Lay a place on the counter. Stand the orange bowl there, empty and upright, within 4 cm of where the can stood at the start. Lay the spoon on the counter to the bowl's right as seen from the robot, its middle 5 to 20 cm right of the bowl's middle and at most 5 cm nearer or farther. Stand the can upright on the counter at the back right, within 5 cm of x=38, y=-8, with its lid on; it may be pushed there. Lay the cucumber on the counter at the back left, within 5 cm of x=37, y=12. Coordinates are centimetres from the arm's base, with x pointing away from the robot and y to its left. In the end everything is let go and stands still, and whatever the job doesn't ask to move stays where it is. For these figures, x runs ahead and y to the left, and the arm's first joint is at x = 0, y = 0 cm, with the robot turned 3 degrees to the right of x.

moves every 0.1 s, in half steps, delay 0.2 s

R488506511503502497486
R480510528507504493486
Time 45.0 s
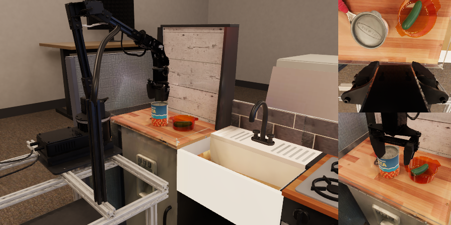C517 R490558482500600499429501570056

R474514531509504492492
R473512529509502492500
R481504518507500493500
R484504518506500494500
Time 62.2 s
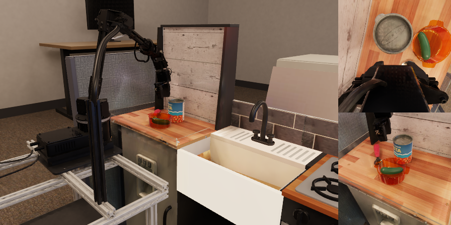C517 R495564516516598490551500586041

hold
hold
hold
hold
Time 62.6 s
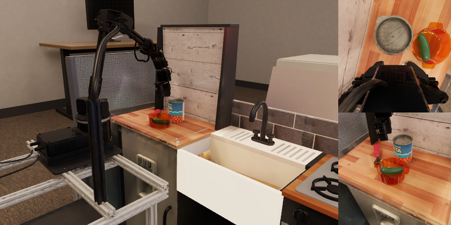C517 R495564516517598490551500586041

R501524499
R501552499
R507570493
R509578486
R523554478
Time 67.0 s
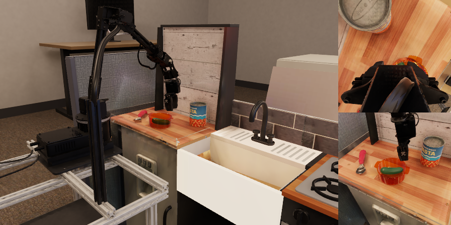C517 R502571497512599493535502594041

R465502492505504511500
R476500495503502509500
R483502494503502506500
R482506493504504507500
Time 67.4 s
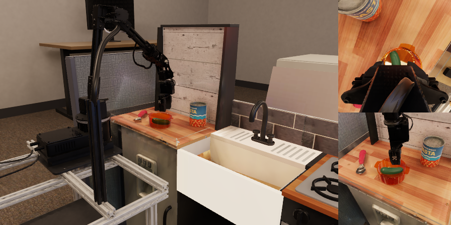C517 R496571496506600495538502593041

R485504493504504507500
R487506496503502506500
R489510497503502506500
R486514497503502509500
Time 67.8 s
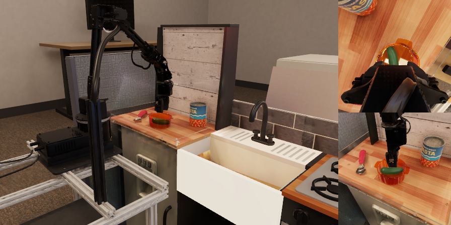C517 R494572495503600496538502593041

R487514498501502507500
R492508497
R492506497
R493502498
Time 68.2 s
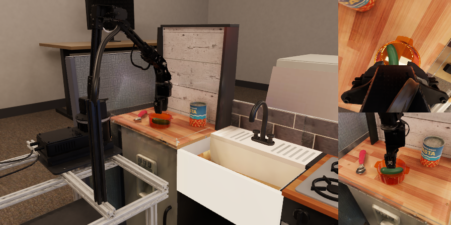C517 R493573495502600498537501593041

R493502498
R493502498
R493502498
R496500501
hold
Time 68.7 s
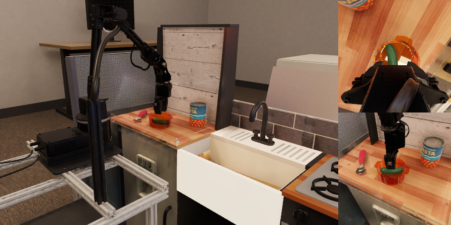C517 R492573495501600498537501593041

hold
hold
R497514500
R497528500
R499532501
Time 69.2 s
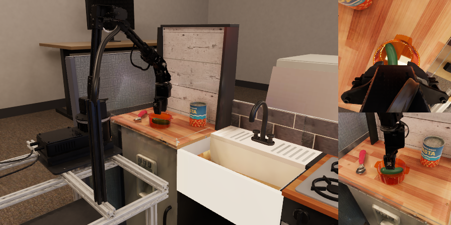C517 R492573495501600499538501593041

R499532501
R497530500
R497532500
R497530500
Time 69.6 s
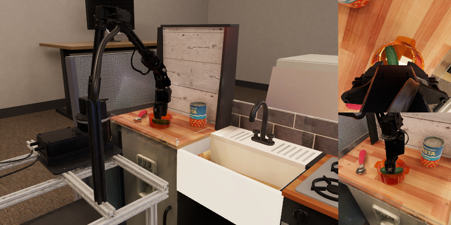C517 R492578495501600499538500593041

R497530500
R497518500500502503472
R499508501500502503472
R500502500500500500484
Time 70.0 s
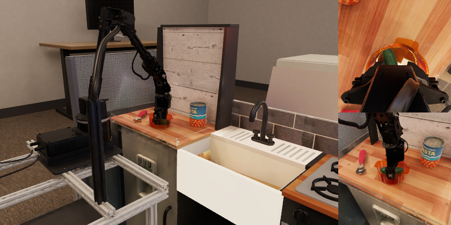C517 R492584495501600499538500593036

R499502501500500500493
R499502501500500500494
R499502501500500500494
R503482503500500500504
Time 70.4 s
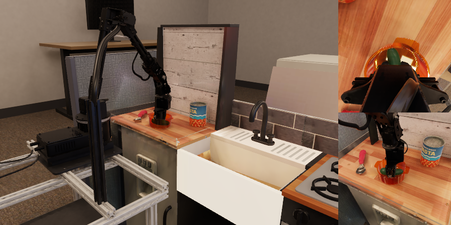C517 R492584495500600500538500592020

R506462506
R506440506
R506426506
R505432509
R504448507
R503470503
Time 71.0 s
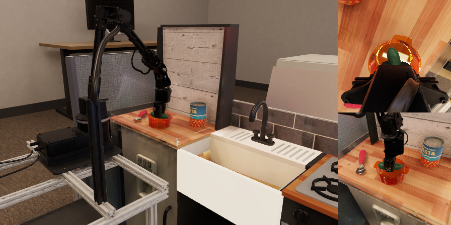C517 R491576495498600497538504592020

R503484503
R503492503
R501494501
R501494501
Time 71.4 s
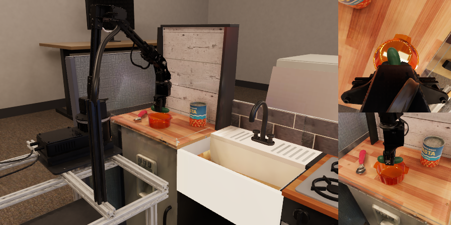C517 R492572495499600498538502592020

R501494501
R503494503
R501496501
hold
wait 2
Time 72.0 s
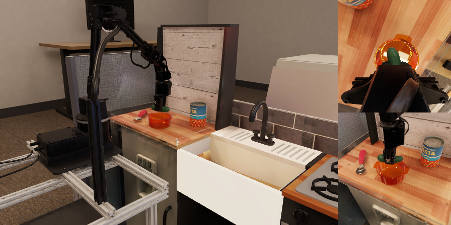C517 R492571495499600498538502592020

hold
R500508525499492499500
R499516548499486499500
R503518564499482501500
R497520572496474501500
R497516558497478500500
R496518557497474500500
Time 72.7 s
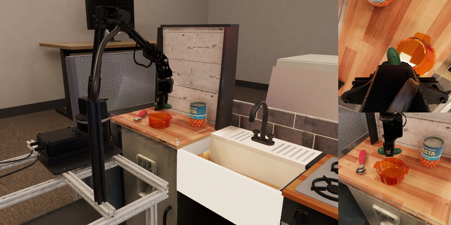C517 R494571505501600501533499595020

R497520561497470500500
R499526559497468500500
R496530551496466501500
R496532540496466501500
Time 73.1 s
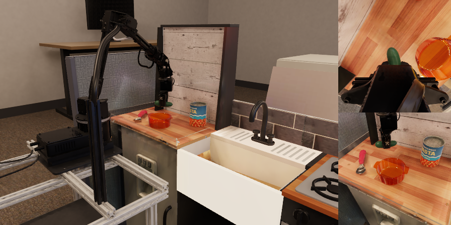C517 R495573517501600501516499599020

R498534532497470500500
R498524518497482500500
R500524514497482500500
R503524514497476500500
